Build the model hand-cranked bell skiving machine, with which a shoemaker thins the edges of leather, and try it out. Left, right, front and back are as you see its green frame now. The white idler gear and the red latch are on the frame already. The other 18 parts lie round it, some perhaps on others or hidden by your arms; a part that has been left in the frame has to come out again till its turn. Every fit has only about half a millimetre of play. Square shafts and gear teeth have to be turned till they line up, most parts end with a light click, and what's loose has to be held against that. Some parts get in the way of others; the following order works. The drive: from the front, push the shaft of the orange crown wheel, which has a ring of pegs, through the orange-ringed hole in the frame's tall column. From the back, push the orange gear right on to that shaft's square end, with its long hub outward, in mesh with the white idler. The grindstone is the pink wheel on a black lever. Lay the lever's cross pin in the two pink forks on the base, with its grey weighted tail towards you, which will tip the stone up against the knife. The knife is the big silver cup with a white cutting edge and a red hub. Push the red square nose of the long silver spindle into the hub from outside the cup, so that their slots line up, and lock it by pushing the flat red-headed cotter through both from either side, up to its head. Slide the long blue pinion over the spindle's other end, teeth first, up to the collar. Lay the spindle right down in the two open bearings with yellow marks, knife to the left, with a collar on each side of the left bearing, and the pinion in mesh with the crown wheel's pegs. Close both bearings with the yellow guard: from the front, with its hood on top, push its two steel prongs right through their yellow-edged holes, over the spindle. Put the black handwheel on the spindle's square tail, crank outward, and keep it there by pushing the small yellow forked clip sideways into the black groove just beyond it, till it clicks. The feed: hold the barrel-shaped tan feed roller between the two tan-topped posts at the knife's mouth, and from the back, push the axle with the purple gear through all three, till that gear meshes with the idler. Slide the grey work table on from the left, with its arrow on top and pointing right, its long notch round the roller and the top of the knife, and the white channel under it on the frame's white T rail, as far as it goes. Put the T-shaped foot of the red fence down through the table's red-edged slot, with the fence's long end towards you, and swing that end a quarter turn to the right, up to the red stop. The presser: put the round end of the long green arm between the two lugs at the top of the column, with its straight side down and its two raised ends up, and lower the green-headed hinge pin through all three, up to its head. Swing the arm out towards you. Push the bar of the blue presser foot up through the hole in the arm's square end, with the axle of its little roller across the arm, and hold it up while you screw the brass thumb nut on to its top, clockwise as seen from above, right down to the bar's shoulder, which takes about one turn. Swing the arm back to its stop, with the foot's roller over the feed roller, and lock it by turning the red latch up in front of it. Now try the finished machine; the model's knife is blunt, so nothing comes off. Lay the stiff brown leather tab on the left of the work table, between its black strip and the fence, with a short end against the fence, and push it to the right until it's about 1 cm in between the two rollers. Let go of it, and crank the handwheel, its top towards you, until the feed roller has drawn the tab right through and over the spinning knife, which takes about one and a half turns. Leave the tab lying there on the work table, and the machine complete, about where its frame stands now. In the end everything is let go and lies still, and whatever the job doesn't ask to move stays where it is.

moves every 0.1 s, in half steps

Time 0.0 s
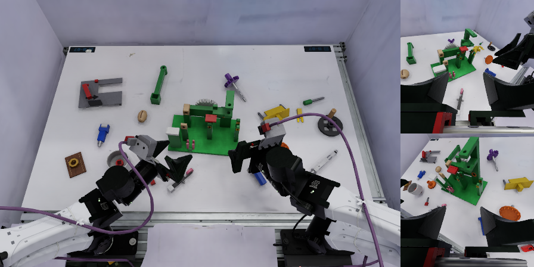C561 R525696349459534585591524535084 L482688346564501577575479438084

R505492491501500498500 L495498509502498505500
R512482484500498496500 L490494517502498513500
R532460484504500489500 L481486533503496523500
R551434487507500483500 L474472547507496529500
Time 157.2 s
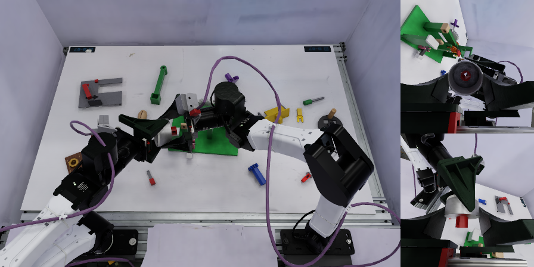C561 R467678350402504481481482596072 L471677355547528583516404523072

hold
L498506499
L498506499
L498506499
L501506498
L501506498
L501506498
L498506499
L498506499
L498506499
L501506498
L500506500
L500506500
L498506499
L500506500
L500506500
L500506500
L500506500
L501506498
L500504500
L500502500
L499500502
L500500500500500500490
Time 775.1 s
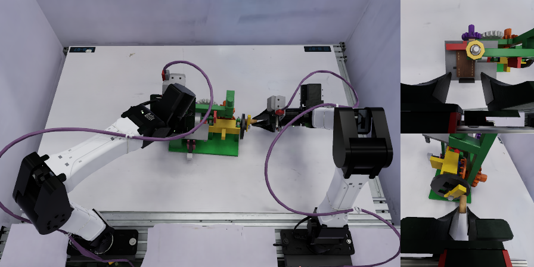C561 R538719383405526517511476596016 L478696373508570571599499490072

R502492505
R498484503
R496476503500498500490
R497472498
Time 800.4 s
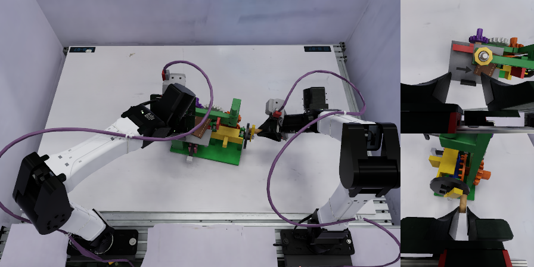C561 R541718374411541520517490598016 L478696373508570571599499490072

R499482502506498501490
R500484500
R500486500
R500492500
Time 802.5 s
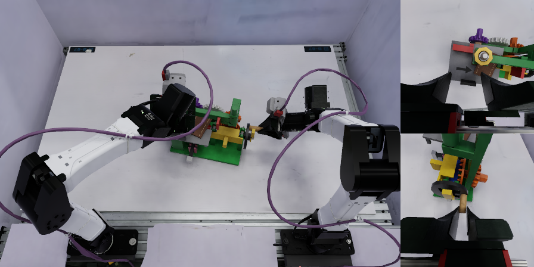C561 R541716374411540520516487598016 L478696373508570571599499490072

R499504497
R499502497
R499502497
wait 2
R497502501498498499490
R493502505
R492502509498496499490
R493498517501494498490
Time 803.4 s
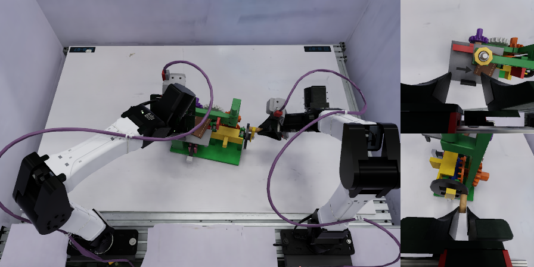C561 R541717374411541519516489598016 L478696373508570571599499490072

R492492523503494499490
R492488527505494498490
R490486534510492499490
R488484537514492499490
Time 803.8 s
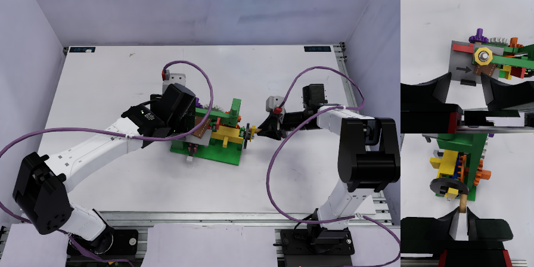C561 R541718374410541515515496599016 L478696373508570571599499490072

R487482543517490498490
R485482547523490497490
R485480551524488498490
R484480553527488497490
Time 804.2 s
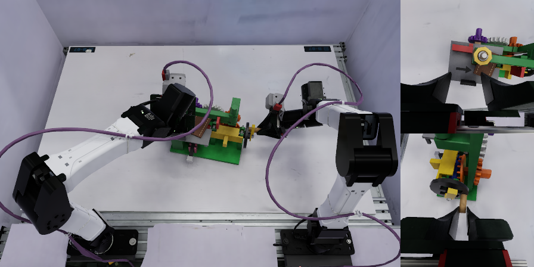C561 R541719375409541512513500599016 L478696373508570571599499490072

R483480555528488495490
R483480555530488496490
R481478558530488496490
R480478560531488497490
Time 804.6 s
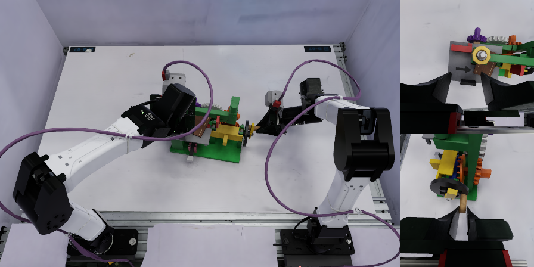C561 R540719377409541509511501599016 L478696373508570571599499490072

R480478560531488497490
R478478559531488497490
R479478557531488497490
R480478555533490498490
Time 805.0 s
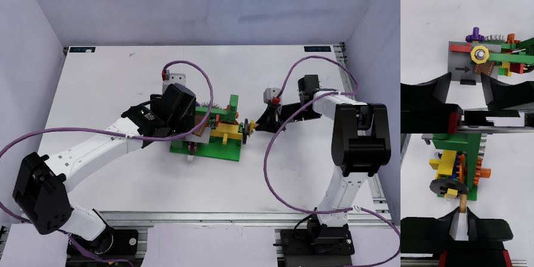C561 R540719379409541507508501600016 L478696373508570571599499490072

R481478551533490498490
R483478548533492498490
R483478548531492497490
R483478548531492497490
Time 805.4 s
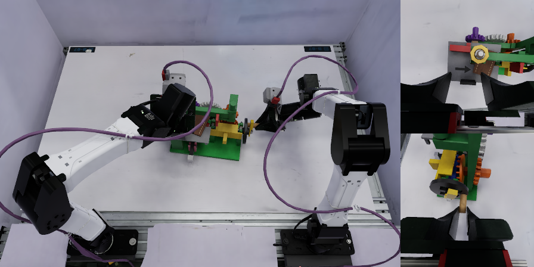C561 R540719379409541507508501600016 L478696373508570571599499490072

R483478548531492497490
R483478548533492498490
R483478546533492498490
R483478546531492497490
R482478545531492497490
R483478546531492497490
R487480543531494497490
R491480541531496499490
R491482536531496499490
R490484534529496498490
R492484530529496498490
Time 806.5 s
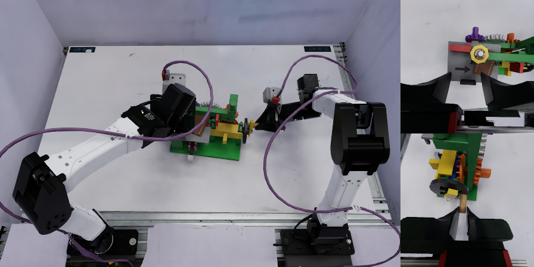C561 R540719379409541507508501600016 L478696373508570571599499490072

R494486527529496498490
R496486523526496499490
R495484520526496499490
R497484517524496498490
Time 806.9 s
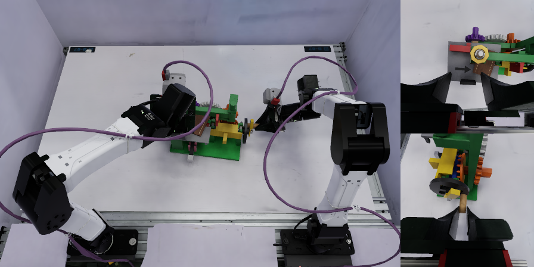C561 R540720379409541507507500600016 L478696373508570571599499490072

R499484513524498498490
R500484512522498498490
R502484508522498498490
R502480508520498497490
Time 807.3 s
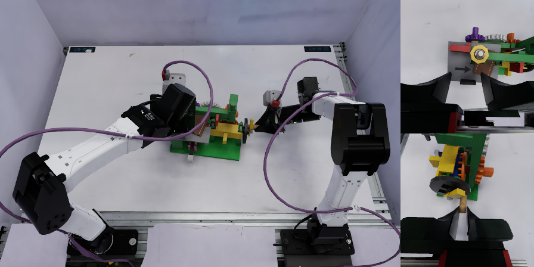C561 R539721379409540507507499600016 L478696373508570571599499490072

R503480506518498496490
R502478508518500496490
R502478508515500497490
R502478508515500497490
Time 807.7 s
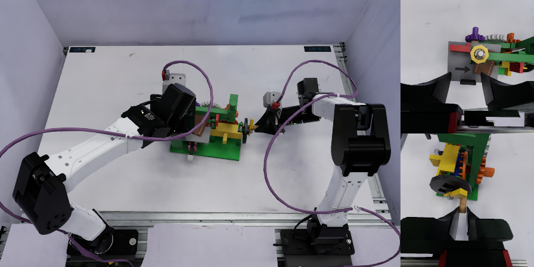C561 R539721378409540508507497600016 L478696373508570571599499490072

R504478509514500496490
R502478508514500496490
R502478508513500498490
R500478504508500498490
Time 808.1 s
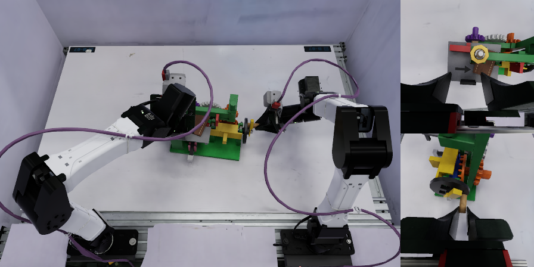C561 R540718380409540510507491599016 L478696373508570571599499490072

R498482499
R496488495496498500490
R495490493494498499490
R495486493494498499490
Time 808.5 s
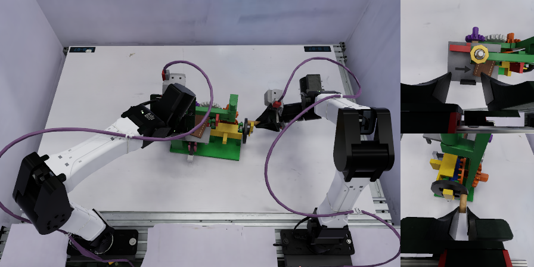C561 R540716380409540511507489599016 L478696373508570571599499490072

R495484493494498499490
R493486487491500500490
R493490480488500500490
R493496475487500499490
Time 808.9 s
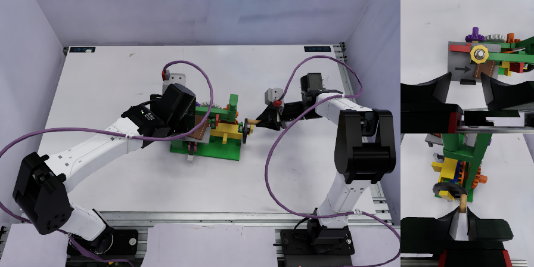C561 R540714380409540511507488599016 L478696373508570571599499490072

R492498470484498500490
R492502466482498499490
R492506466482498499490
R491504463482498499490
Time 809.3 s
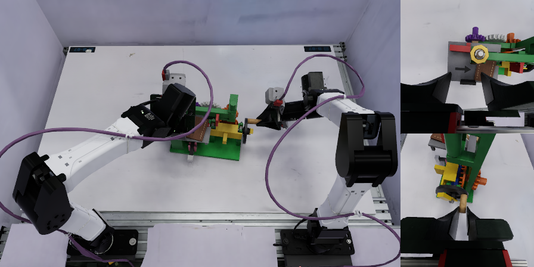C561 R540712379409540512507487599016 L478696373508570571599499490072

R490504460482498499490
R491508463480498498490
R489510462480498498490
R491512463483500497490
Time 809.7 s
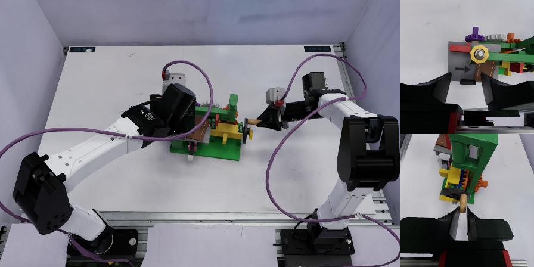C561 R539709377409539511507487599016 L478696373508570571599499490072

R491514467488500498490
R490512469490500497490
R491518475489500496490
R491520475486500497490
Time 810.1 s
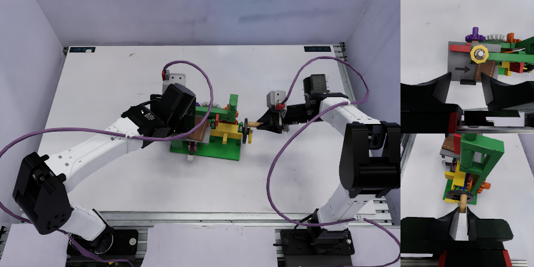C561 R539708373409539511506486599016 L478696373508570571599499490072

R492522477486500497490
R491522475486500497490
R490524474487500495490
R490524476487500495490
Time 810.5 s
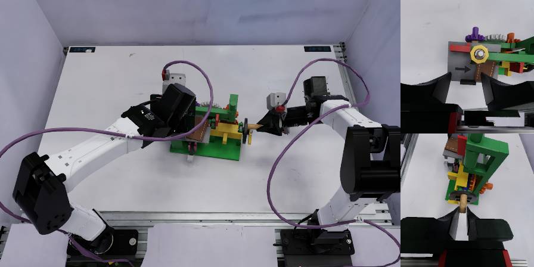C561 R539708371409539511506487599016 L478696373508570571599499490072

R490526476489500496490
R490526476489500496490
R491526479489500496490
R491528479489500496490
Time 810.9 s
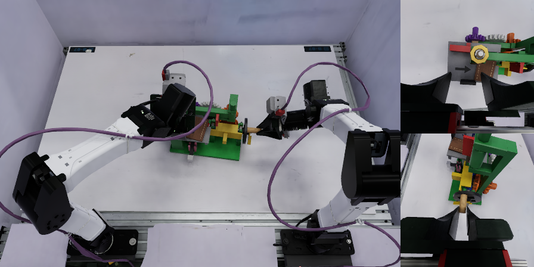C561 R538708368409539511507488599016 L478696373508570571599499490072

R492528482491500495490
R491526483491500495490
R491526483493500496490
R492526486493500496490
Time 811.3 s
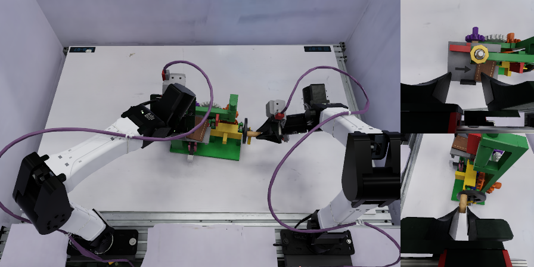C561 R538710366409539510507489599016 L478696373508570571599499490072

R492522489496500495490
R496516495
R499508502497502496490
R499506502
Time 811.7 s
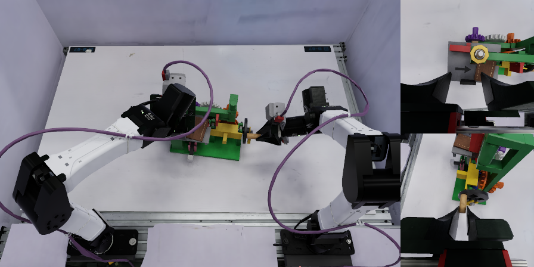C561 R538711365409539510506489599016 L478696373508570571599499490072

R499508502
R497508501
R498510499494502499490
R498510499494502499490
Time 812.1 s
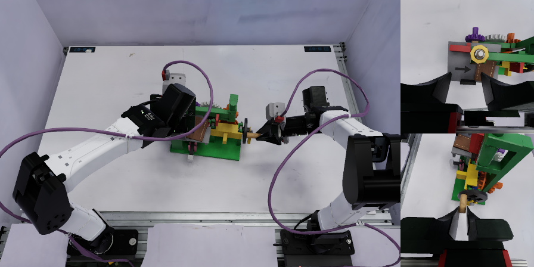C561 R538710365409539511506487599016 L478696373508570571599499490072

R498512499492502498490
R498510499492502498490
R498510499495500497490
R497510501
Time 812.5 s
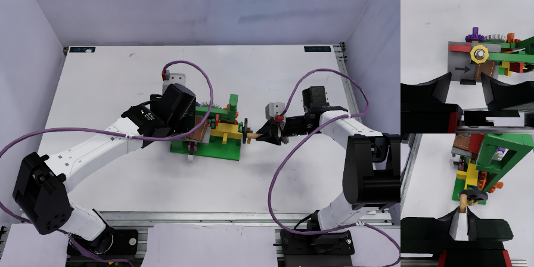C561 R538711365409540511507489599016 L478696373508570571599499490072

R499508502
R499508502
R499508502
R499506502
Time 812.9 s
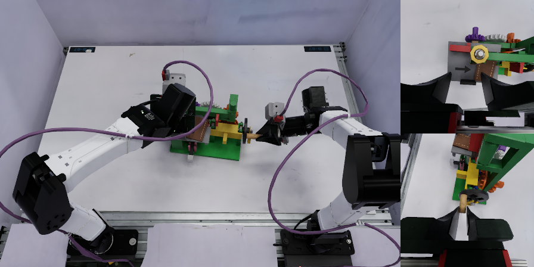C561 R538711365409540510507490599016 L478696373508570571599499490072

R499504502
hold
R500498504
R500498504
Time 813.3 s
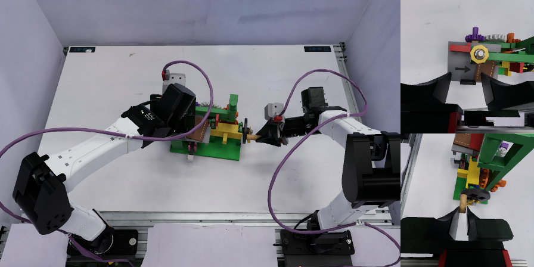C561 R538712364409541510507492599016 L478696373508570571599499490072

R500496504
R500496504
R500496504
R500496504
R500496504
R500496504
R500496504
R500496504
R499498502502500501490 L499490490
R497500501 L497480480
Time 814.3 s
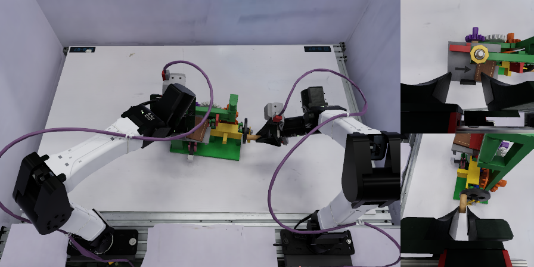C561 R538712364409541510507492599016 L478696373508570571599499490072

R498500499500500500490 L497470469
L494458462
R498500499500500500523 L491450463
R498500499500500500523 L487448465
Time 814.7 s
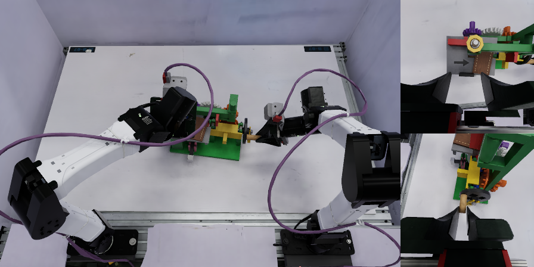C561 R537712364409541509506492599026 L479692367510571570599499487072

R498500499500500500521 L485460478503494499500
R506502501 L486476488500494500500
R513498505 L489486496500494500500
R514494503 L491488500502494501500
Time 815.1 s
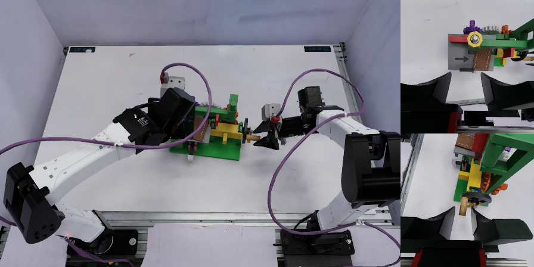C561 R536712364409541508504490599038 L478690365510571569599499487072

R514492503499504502500 L492488502502494501500
R515492502 L494486503503494499500
R512496495496504503500 L495488502
R508496493494504503500 L496492503
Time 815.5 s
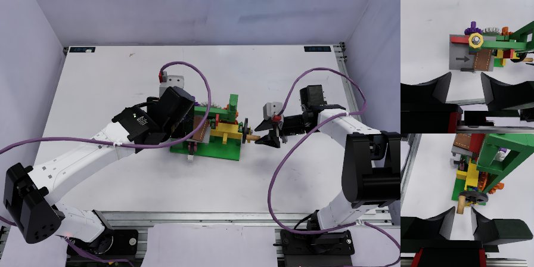C561 R537711365409541509505489599038 L478688365509571570599499489072

R507496492494504503500 L496496500
R507496492494502503500
R511492492495502502500
R514488492495502502500
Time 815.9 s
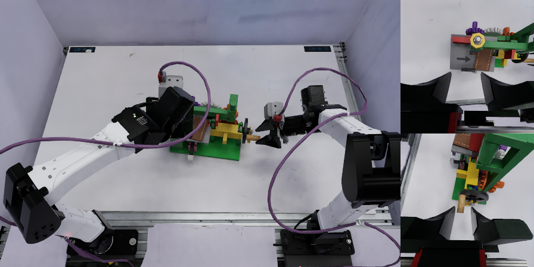C561 R538711365409541510506490599038 L477688365508571570599499490072

R521478491
R524470490
R525468489
R517472486
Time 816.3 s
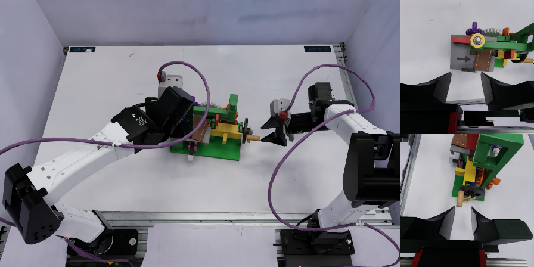C561 R542708366410542511507490599038 L477688365508570570599499490072

R513476482495498502500
R510478483
R511478485
R512478486
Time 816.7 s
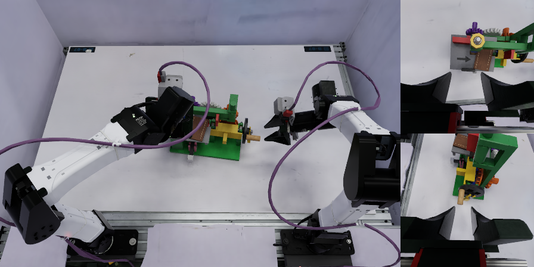C561 R544706365410542510507490599038 L477688365508570570599499490072

R512480486
R510480487
R506484490
R501488489
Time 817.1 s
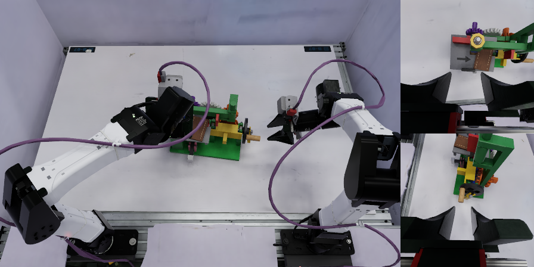C561 R546704364410542510507490599038 L477688365508570570599499490072

R499492490
R499492493
R498492495
R498492495
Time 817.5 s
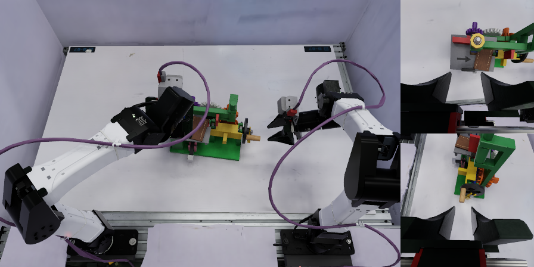C561 R546704364410542510506491599038 L477688365508570570599499490072

R497492496
R499494497
R500494500
R500496500
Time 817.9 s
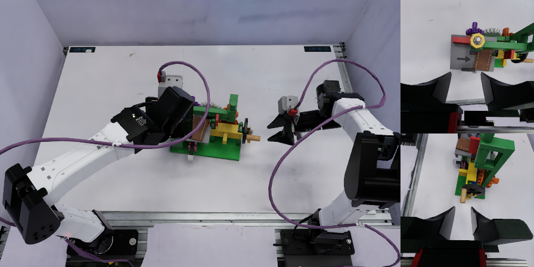C561 R546703363409541509507492599038 L477688365508570570599499490072

hold
hold
hold
hold
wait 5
